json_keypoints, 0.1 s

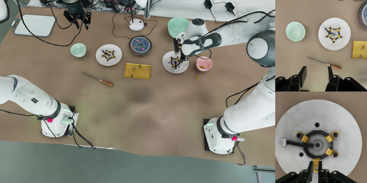R 489 -290 70, -1 -1 -100, 99 15 -1, 14. L 422 352 384, 0 0 -100, 2 -100 0, 46. Camera -230 -12 1044, 40 3 -92, 9 -100 1
{"right": {"points": [489.7, -289.1, 190.0, 471.5, -292.3, 70.2, 505.6, -287.2, 69.9]}, "left": {"points": [421.9, 351.8, 504.1, 423.0, 319.1, 384.0, 421.5, 385.2, 384.2]}}

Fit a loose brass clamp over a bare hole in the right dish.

{"right": {"points": [491.3, -288.7, 184.3, 481.2, -290.2, 64.3, 501.4, -287.3, 64.3]}, "left": {"points": [422.0, 351.6, 504.3, 423.1, 319.4, 384.1, 421.5, 384.8, 384.4]}}
